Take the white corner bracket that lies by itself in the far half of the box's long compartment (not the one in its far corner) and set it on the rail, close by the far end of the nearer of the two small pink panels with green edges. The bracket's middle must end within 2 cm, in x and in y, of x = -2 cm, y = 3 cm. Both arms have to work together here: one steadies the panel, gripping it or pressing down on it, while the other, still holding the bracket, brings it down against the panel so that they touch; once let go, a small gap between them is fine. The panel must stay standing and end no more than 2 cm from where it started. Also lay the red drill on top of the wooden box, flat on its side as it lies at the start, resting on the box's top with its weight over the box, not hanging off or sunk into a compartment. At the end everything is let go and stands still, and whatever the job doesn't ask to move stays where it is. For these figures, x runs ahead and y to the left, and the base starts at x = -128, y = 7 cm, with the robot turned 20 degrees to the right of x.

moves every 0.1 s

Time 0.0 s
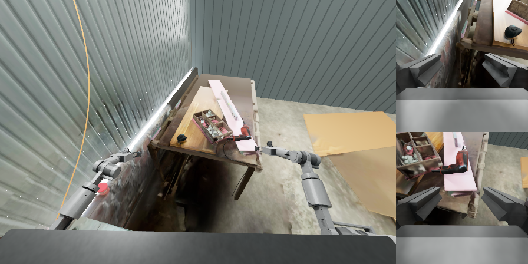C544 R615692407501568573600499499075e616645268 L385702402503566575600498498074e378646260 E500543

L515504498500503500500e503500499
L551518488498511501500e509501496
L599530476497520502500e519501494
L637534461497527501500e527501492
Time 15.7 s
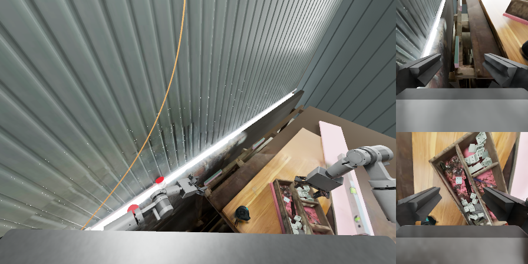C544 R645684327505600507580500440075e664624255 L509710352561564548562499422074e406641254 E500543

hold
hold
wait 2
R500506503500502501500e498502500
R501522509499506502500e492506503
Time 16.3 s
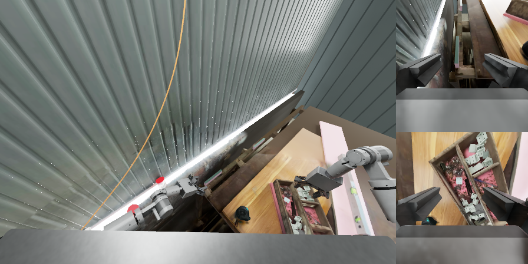C544 R646685327505600507579501439075e664624254 L509710352561564548562499422074e406641254 E500543

R502538512497509503500e485510506
R501546511496511504500e482512508
R500544508496509503500e483511508
R499530504497506502500e488507506
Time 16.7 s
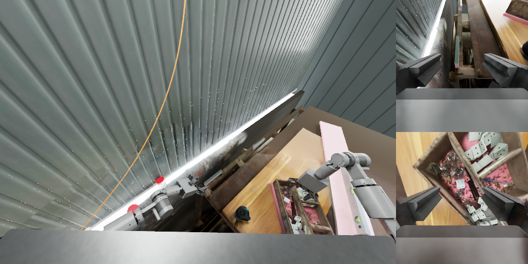C544 R646705331500600501569501427075e657629257 L509710352561564548562499422074e406641254 E500543

R499511501e495503503
hold
hold
hold
hold
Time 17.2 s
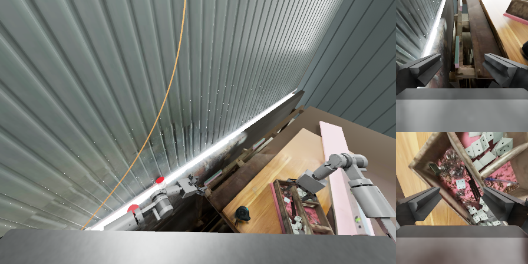C544 R646706331499600500568501426075e656629258 L509710352561564548562499422074e406641254 E500543

R500506501500499500476 L503503504500500500489
R500511501500499500476 L505507508500500500489
R500513501500500500483 L506509508500500500492e496500519
R500513501 L507507510e494500522
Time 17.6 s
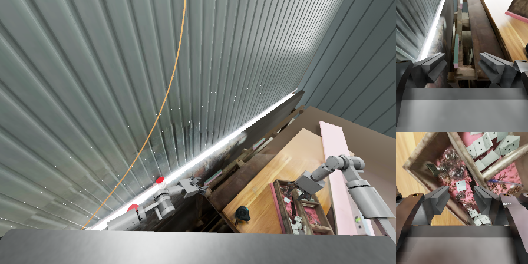C544 R646711332499600500568501427047e655630257 L511714354561564547562499422062e406641259 E500543

R500510500 L504505509
R499510500500499500492 L504506508501500500486
R499511501500499500492 L506506508500500500486
R500511500500500500493 L505506508500500500489e497498519
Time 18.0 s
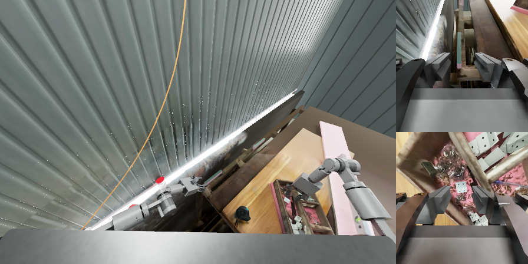C544 R646716332499600500568501427040e654631257 L512718357560564547562499422046e407641264 E500543

R500510500 L505505508e495498519
R500509500 L504505507
R500508500 L504504506
R500507500 L504504505
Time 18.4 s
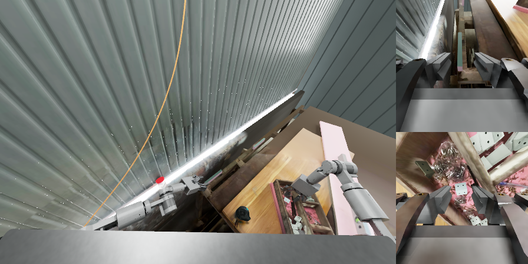C544 R646719332499600500568501427040e653631257 L513720360560564548562500422045e407640270 E500543

R499506500 L504503505e499498512
R499505500 L503503505e497498513
R500505500 L503503504
R500504501 L502502503
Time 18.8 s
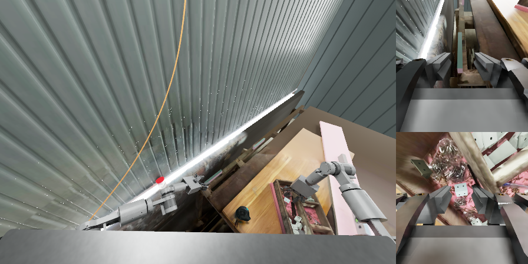C544 R646722332499600500568501427040e652632257 L515722361560564548562500422045e407639273 E500543

R500504500 L502501503500500499494
R500504500 L502501503500500499494
R500503500 L502501503500500500495e498498509
R500503500 L502502502e497498510
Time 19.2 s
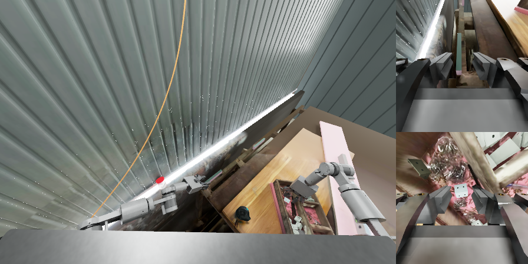C544 R646723332499600500568501427040e652632257 L517722362561564547563498422040e408639275 E500543

R500503500 L502501503
R499503500 L502501503
R500503500 L502501502
R500503500 L502502502
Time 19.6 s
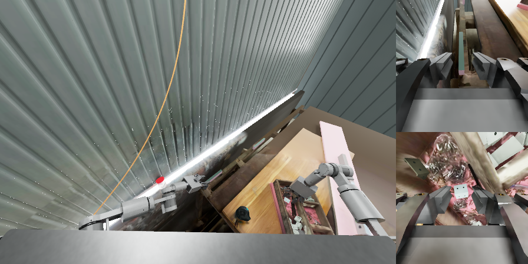C544 R646725332499600500568501427040e651632257 L516724364560564548562500422040e408638277 E500543

R500503500 L502501502
R499503500 L502501502e499498508
R499503500 L502502503e499497509
R500504500 L503501503
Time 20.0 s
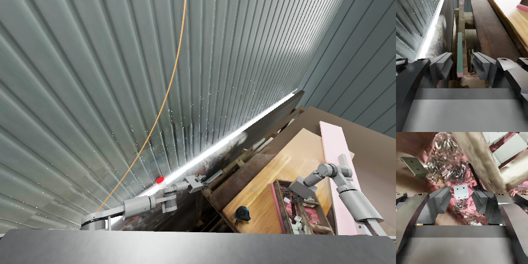C544 R646726332499600500568501427040e651632257 L518724364561564547562499422040e409638279 E500543

R500503500 L501501502
hold
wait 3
R500501499
R499502499
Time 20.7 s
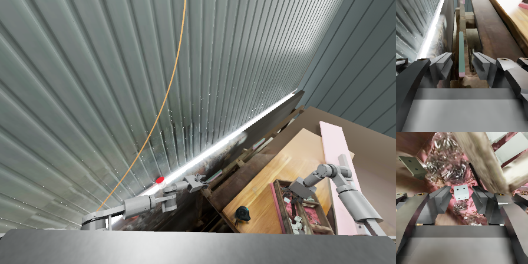C544 R646727332499600501568501427040e651632257 L517725365560564548562500422040e409637280 E500543

R499502499
R499501499500499500492
R500500499500499500492
R500500500500500500485
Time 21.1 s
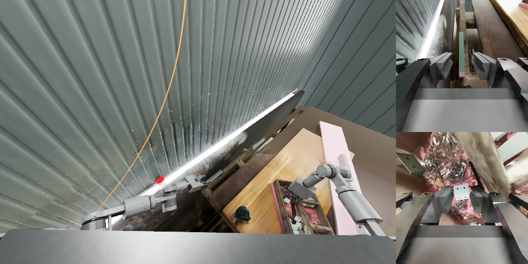C544 R646727332499600500569501428030e651633257 L517725365560564548562500422040e409637280 E500543

R500500500500500500485
R500500500500500500485
R500500500500500500492
R500500500500500500492
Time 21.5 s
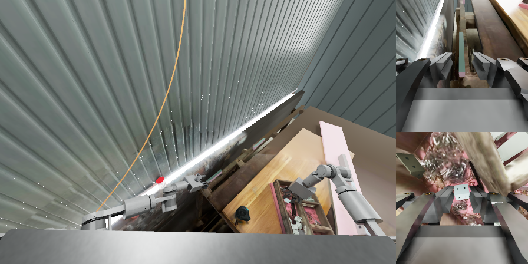C544 R646727332499600500569501428029e651633257 L517725365560564548562500422040e409637280 E500543

R500500500500500500492
hold
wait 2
R500494500 L502504502
R500488500 L505508504
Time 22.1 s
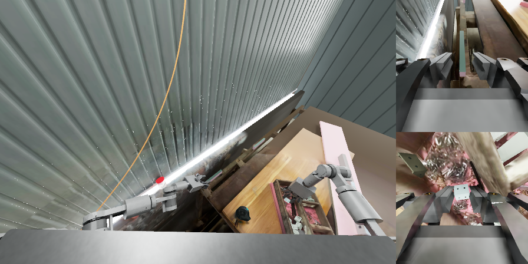C544 R645727332500600501569501428029e651633257 L517726365560564548562500422040e411637280 E500543

R500486500 L506509505
R500486500 L507508505
R500489500 L506506504
R500489500 L506505504500499500500
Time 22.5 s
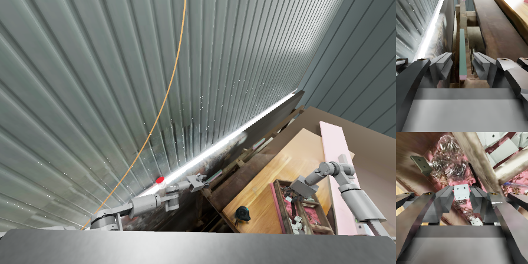C544 R645721332500600500570500428029e652632257 L520730368560564548563499422040e418636281 E500543

R499487500 L506506504
R499486501 L506507505
R499489501 L505510505
R499488501 L504509505
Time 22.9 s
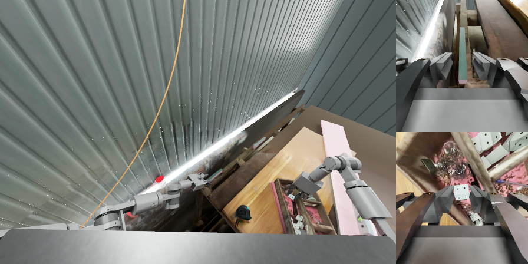C543 R644712332500600500570500428029e654632258 L521731370560564548563499423040e420636283 E500543

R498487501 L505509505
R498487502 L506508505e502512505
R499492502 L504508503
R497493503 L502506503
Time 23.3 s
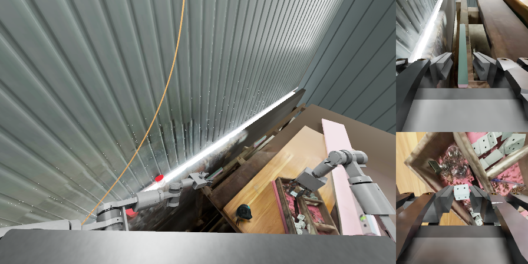C544 R645704334500600500570500428026e657632262 L524730372560564548564499423040e423635287 E500543

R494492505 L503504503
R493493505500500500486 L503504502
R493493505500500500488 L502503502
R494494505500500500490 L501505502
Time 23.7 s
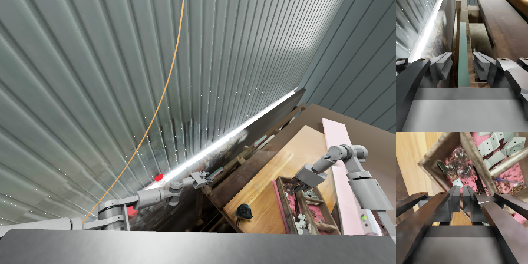C543 R642697333500600500570500429003e657629263 L524728369559564549564499423040e423632283 E500543

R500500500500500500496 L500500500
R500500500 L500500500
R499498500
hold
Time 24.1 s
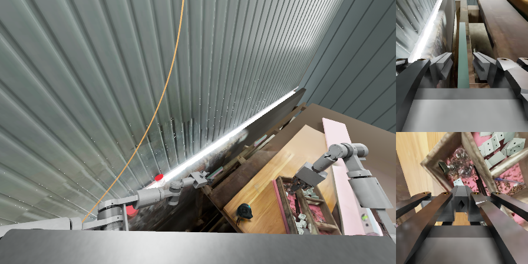C544 R643698333500600500569500427000e657632263 L527730371560564547562500422040e423635288 E500543

hold
hold
R500500500500500500540
R500500500500500500540
R500500500500500500539
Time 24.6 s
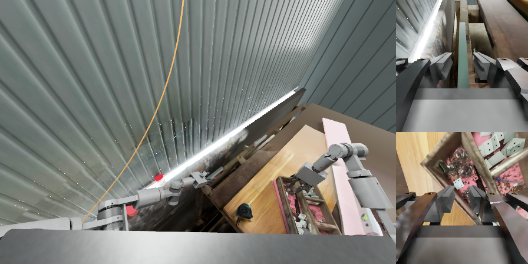C544 R643698333500600500569500427033e657632263 L527730371560564547562500422040e423635288 E500543

R500500500500500500520
R500500500500500500506
hold
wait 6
R499506502500493500492
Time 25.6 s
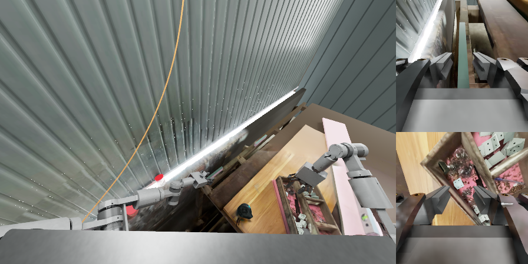C544 R643699333500600500570500429044e657632263 L527730371560564547562500422040e423635288 E500543

R499510503500485500492
R499511503500484500485
R499511503500484500486
R499511503500483500485
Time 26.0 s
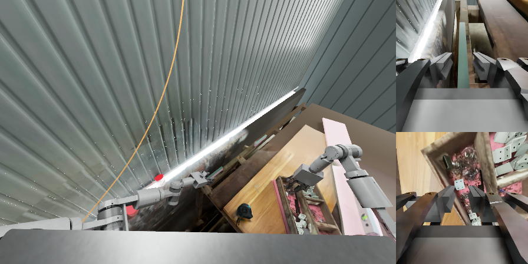C544 R643703335500600500584500446025e659631263 L527730371560564547562500422040e423635288 E500543

R500512504500484500485
R500507502500491500490
R500506501500497500494
R500509501
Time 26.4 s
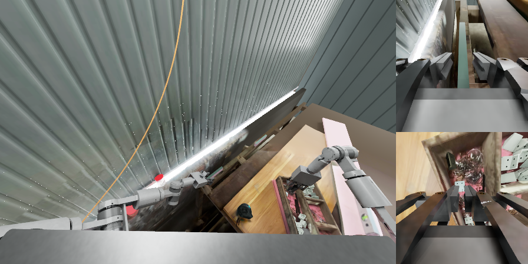C544 R643706336500600500591500459009e661630264 L527730371560564547562500422040e423635288 E500543

R499509500500498500500
R499508500
R500508500
R500507500500498500500
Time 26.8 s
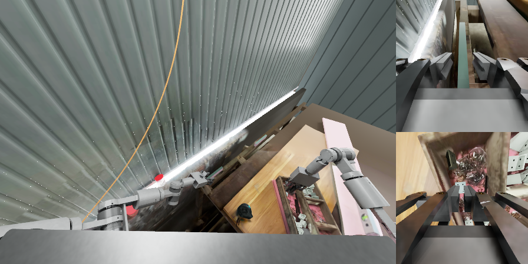C544 R642710336499600500592501461008e660631263 L527730371560564547562500422040e423635288 E500543

R500506500
R500505500
R500505501
R500505501
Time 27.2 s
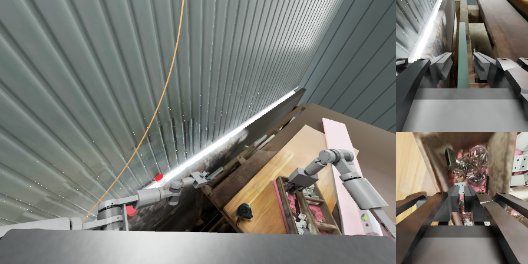C544 R642712336499600500593501462008e660631263 L527730371560564547562500422040e423635288 E500543

R500504500
R500504500
R500504500
R500504500
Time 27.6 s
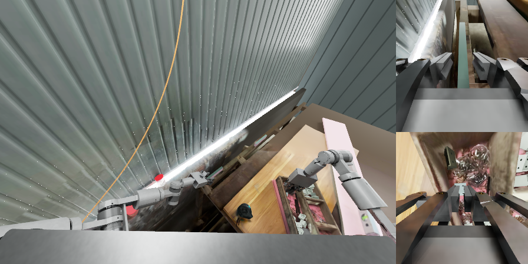C544 R642713336499600500593501462008e659631263 L527730371560564547562500422040e423635288 E500543

R500504500
R500504500
R500502500
R500502500
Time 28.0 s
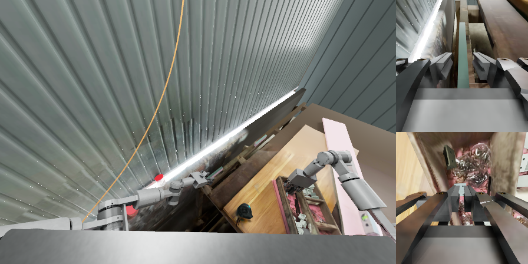C544 R642714336499600500593501462008e659632263 L527730371560564547562500422040e423635288 E500543

R500504500
R500504500
R500504500
R500504500
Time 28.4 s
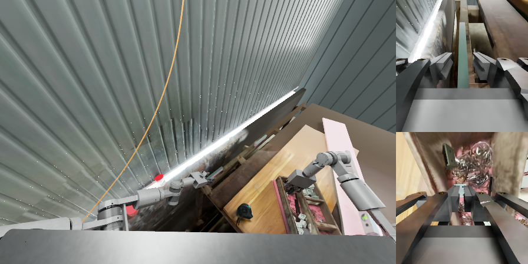C544 R642716336499600500593501462008e659632263 L527730371560564547562500422040e423635288 E500543

R500502500
hold
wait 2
R502501499
R504501499
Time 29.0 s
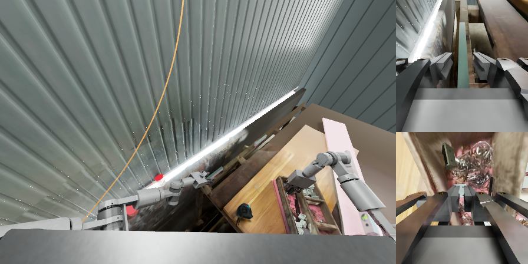C544 R642716336499600501593501462008e659632262 L527730371560564547562500422040e423635288 E500543

R505502499
R503502499
R503501498
R505501498
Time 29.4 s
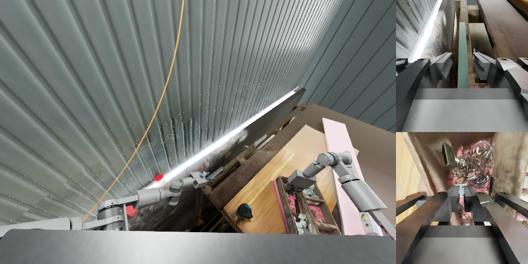C544 R642716336498600501593502463008e659632262 L527730371560564547562500422040e423635288 E500543

R505501498
R505501498
R506501498
R505501498
